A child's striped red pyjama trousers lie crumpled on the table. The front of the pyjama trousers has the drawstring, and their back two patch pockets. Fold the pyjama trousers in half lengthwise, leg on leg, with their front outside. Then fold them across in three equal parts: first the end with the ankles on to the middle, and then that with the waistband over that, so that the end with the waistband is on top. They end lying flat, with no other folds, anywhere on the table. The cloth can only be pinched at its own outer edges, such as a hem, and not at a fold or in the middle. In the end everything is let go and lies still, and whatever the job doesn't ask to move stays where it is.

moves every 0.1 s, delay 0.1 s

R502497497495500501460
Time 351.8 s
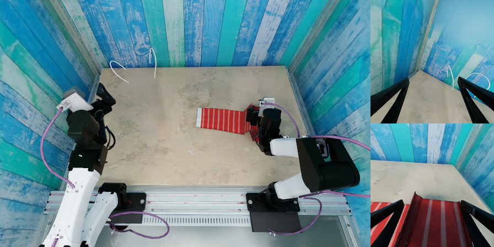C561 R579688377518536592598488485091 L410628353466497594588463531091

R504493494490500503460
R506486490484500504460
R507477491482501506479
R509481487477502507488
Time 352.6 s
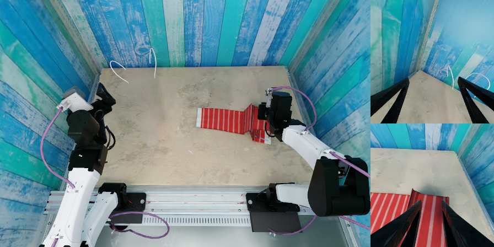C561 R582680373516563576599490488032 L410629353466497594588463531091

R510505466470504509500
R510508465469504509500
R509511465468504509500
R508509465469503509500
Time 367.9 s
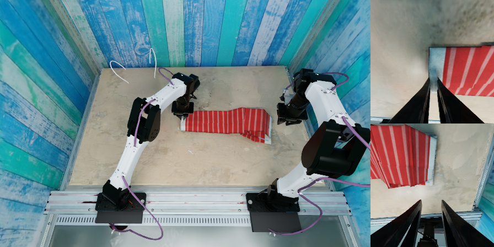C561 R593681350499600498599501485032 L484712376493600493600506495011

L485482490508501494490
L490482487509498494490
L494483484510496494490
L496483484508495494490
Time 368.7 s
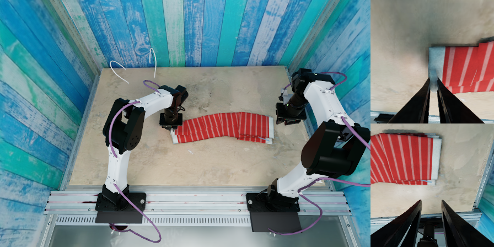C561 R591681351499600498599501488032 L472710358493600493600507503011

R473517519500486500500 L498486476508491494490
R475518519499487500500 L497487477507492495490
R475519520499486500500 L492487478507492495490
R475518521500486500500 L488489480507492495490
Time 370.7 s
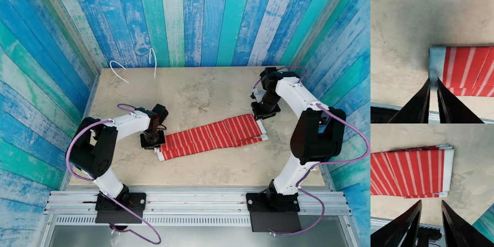C561 R573690361499600499598501518032 L454712336495600496597506522011

L501493503504502497490
L501493503504502497490
L501494503504501497490
L501497502502501498490
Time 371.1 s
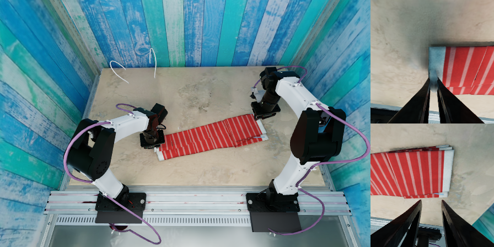C561 R573690362499600499598501519032 L454710337497600499598504521011

hold
hold
hold
hold
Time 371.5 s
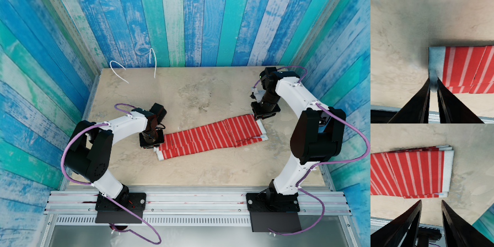C561 R573690362499600499598501519032 L453710337497600500598502520011

R505503503499500500495 L506502501
R510506506499500500495 L511504502
R516511511 L515505503
R521515514500499500500 L518506504
R527519517 L516505505
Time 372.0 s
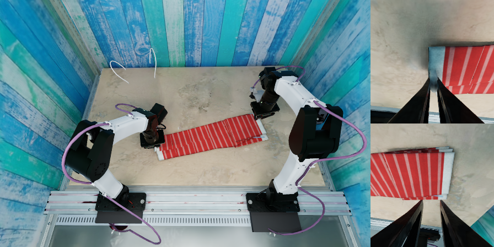C561 R574692364499600497598501520027 L454711337497600500598503519011

R528522519501499500500 L512503505
R525525518 L508502504501498499520
R522526517502498500500 L507502503500498500520
R516524511 L507498503500498500516
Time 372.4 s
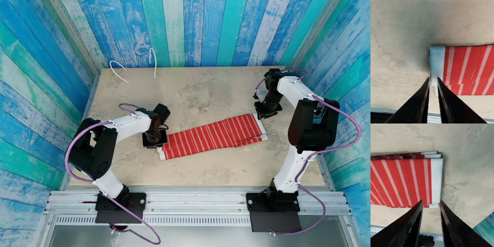C561 R581700368499600496598502521027 L456711338498600500598502519022

R511522507 L507494503
R508519502 L505481502
R507519496 L503473499
R507517494 L501473495
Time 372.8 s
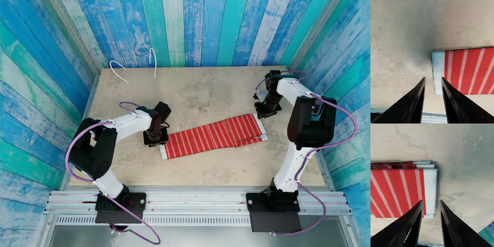C561 R582705372499600499597501523027 L458709340498600502598501520030

R507514493 L497473492
R507511493 L494474490
R506510492 L494476491
R506510492 L494478492
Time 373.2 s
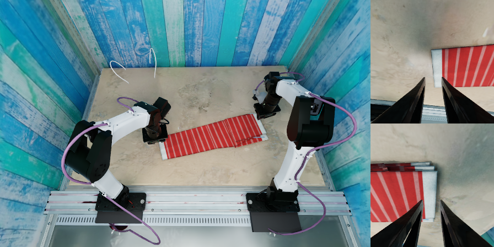C561 R583707373499600500597500523027 L458703340498600502598501520030

R506510491497502500500 L494481493
R506510490497502500500 L494483493
R506510490497502500500 L494483494
R506510490497502500500 L494483495
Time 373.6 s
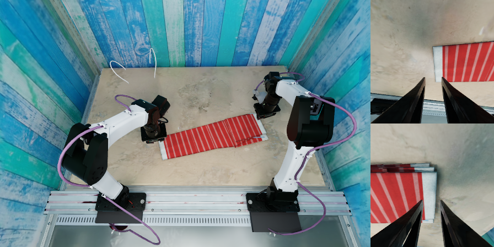C561 R583707373499600500597500523027 L457699339498600501598502520030

R506509491497502500500 L494483496
R506507492 L494486496
R504505496 L495489496
R502503497 L496491496
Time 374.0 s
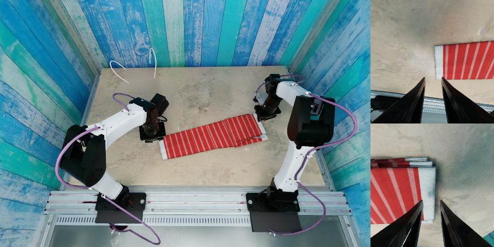C561 R584709371499600498598501522027 L456696339498600501598502521030

L497492497
L497492498
L498493498
L498495498
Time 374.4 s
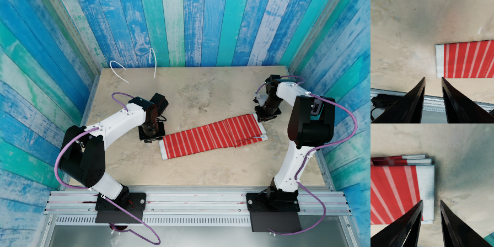C561 R584710371499600498598501522027 L456695338498600501598502521030

L499498498
hold
hold
hold
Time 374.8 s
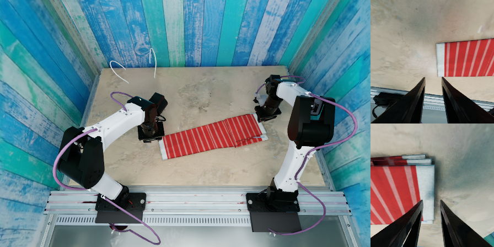C561 R584710371499600498598501522027 L455694338497600500598503520030

hold
R500499500500500500474
R500499500500500500474
R500499500500500500490
R500499500500500500491
